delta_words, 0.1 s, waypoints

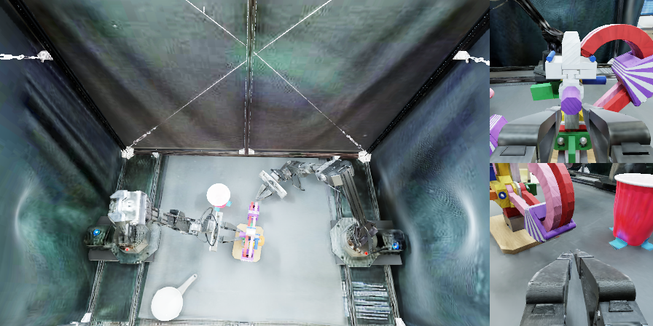R 75 1186 395, -72 9 -69, -69 -2 72, 0. L -2 1105 220, 99 2 -14, -14 0 -99, 19. Camera 1240, 1 90 44, 100 -1 0

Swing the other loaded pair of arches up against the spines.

R left 4 down 6 near 8 tipnear 1 L away 1 tipaway 0 close 11
